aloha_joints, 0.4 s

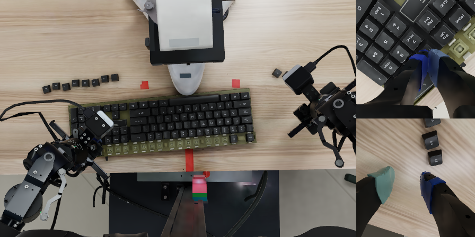R joints 18 61 -54 91 43 3 -48, 226 -272 56, 15 -10 -98, 63 -76 17, 26. L joints 19 -50 18 102 -26 -17 43, 154 211 40, 20 -19 -96, -71 -70 -1, 0. Camera 147 -7 853, 7 4 -100, -1 -100 -4
[0.331, -0.876, 0.310, 1.780, -0.448, -0.293, 0.756, 0.00, 0.322, 1.064, -0.942, 1.581, 0.745, 0.058, -0.838, 0.26]

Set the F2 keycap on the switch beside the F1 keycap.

[0.331, -0.876, 0.310, 1.780, -0.448, -0.293, 0.756, 0.00, 0.338, 1.049, -0.922, 1.456, 0.756, 0.086, -0.782, 0.26]
